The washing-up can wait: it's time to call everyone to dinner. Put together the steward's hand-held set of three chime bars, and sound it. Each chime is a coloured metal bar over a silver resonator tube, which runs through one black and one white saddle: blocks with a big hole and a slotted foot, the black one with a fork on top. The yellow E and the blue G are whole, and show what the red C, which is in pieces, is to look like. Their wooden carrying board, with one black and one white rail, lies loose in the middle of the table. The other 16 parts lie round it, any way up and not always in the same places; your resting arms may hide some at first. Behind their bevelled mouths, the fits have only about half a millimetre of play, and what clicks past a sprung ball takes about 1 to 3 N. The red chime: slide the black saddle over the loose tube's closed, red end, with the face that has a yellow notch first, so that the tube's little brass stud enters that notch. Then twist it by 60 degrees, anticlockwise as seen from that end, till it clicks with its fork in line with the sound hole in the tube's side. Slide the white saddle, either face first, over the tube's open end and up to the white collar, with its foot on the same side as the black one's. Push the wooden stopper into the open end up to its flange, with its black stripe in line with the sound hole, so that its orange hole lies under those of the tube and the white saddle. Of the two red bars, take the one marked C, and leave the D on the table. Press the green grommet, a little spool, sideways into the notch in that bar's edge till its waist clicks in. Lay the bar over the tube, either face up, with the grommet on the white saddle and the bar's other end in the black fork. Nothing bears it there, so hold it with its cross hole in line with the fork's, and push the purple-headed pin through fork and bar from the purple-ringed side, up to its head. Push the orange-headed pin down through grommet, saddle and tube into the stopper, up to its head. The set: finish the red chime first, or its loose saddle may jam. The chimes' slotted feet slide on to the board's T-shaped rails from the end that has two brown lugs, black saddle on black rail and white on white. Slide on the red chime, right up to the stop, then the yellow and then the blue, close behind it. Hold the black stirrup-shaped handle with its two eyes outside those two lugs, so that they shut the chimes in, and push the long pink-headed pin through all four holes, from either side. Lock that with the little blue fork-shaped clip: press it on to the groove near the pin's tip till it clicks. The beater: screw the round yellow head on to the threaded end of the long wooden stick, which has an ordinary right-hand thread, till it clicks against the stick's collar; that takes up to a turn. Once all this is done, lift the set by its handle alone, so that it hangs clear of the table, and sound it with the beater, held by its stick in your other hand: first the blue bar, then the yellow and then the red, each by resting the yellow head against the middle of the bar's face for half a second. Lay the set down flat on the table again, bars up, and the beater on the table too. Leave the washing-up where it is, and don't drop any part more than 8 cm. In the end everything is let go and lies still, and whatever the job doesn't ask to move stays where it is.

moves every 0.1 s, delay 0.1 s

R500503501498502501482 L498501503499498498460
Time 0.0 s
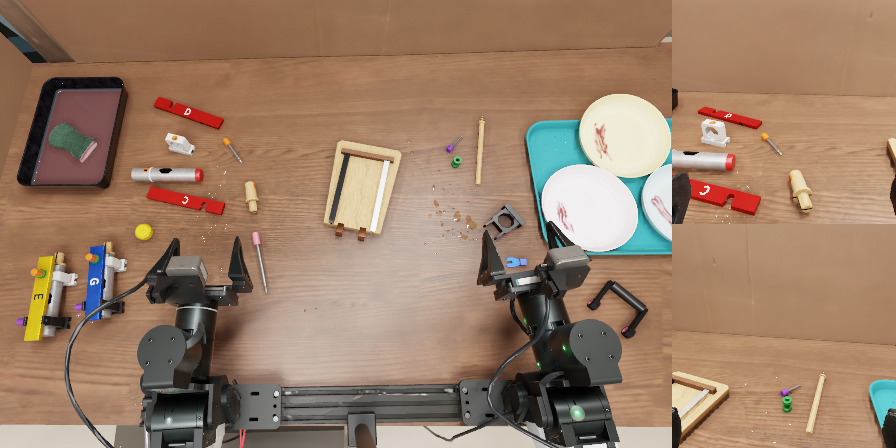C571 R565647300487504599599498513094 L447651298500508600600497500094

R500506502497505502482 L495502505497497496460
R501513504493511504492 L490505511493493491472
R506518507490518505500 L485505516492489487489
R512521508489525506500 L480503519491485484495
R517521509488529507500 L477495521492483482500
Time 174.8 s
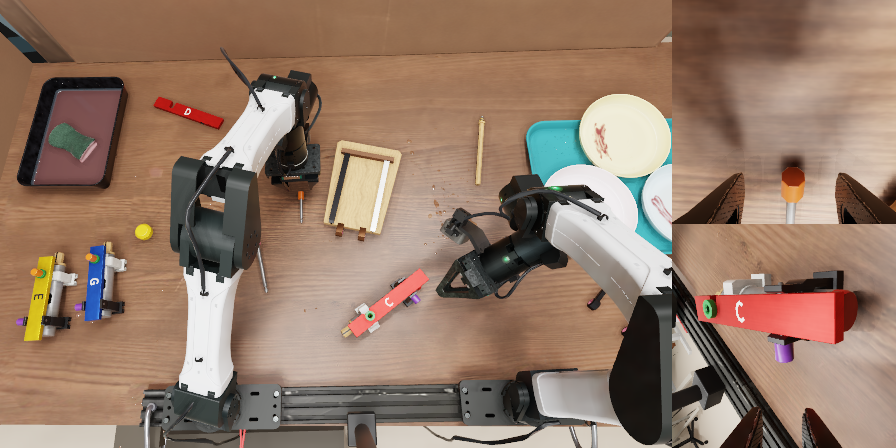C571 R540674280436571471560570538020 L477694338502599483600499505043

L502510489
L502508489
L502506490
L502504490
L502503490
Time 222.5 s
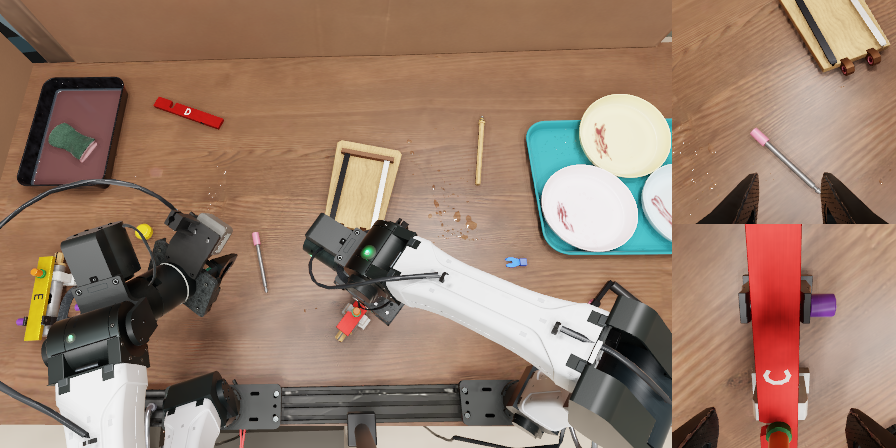C571 R511674280502600500578499438060 L456649292539572557582501442030

R491492495
R492494496
R495497497
R498499499
hold
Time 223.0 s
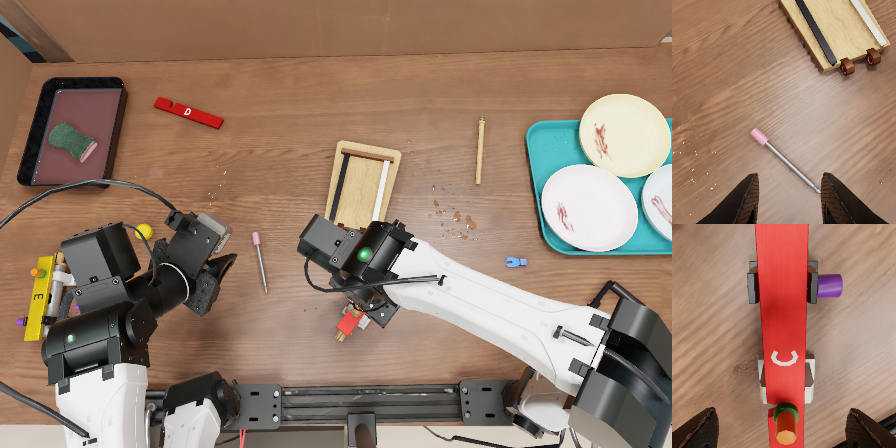C571 R509673279500600500578500437060 L456649292539572557582501442030

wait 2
R500509500500498500500
R499518501
R501517499
R506522496498497498500
R507524495498497498500
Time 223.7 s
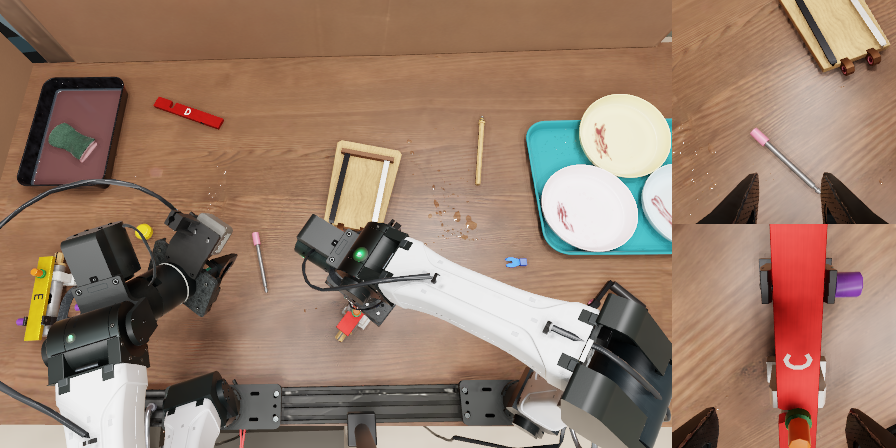C571 R508675280499600500578501437060 L456649292539572557582501442030

R507525496498497498500
R508523495498497498500
R508520496499497498500
R508516496499497498500
R508515496499498498500
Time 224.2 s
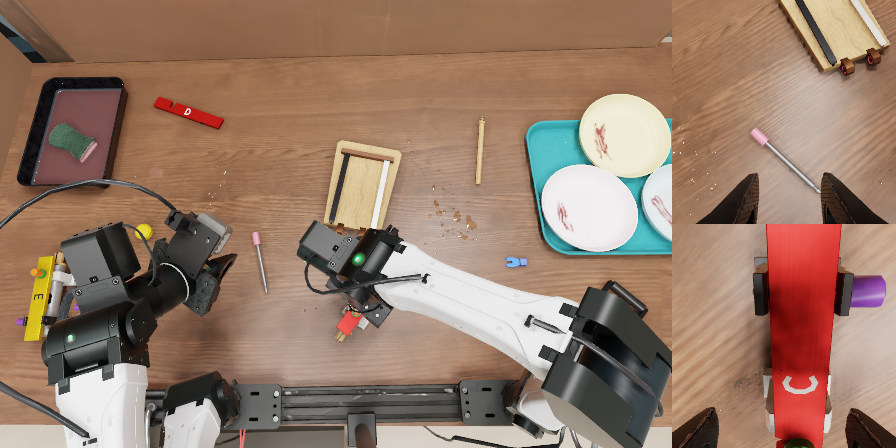C571 R507681280498600500578501438060 L456649292539572557582501442030

R507516496499498498500
R508517496499498498500
R508517496499498498500
R508514496499498498500
R508511496499498498500
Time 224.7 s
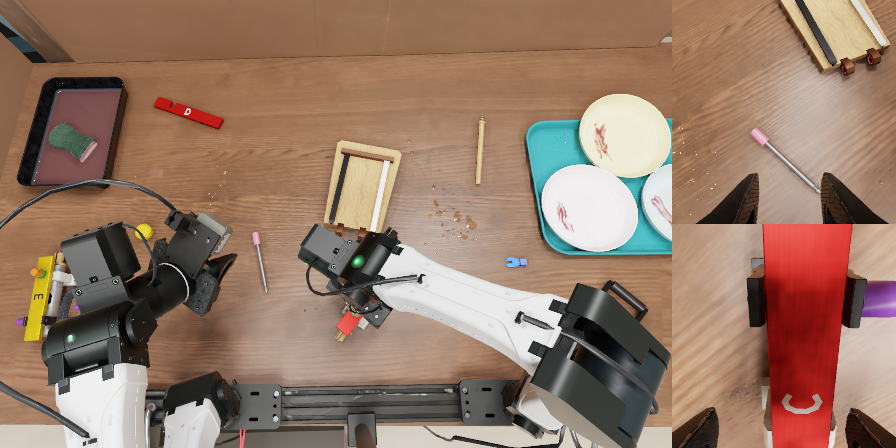C571 R507684280498600500578502438060 L456649292539572557582501442030

R508509496499498498500
R508509496499498498500
R508509496499498498500
R508509496499498498500
R506506497
R503503499
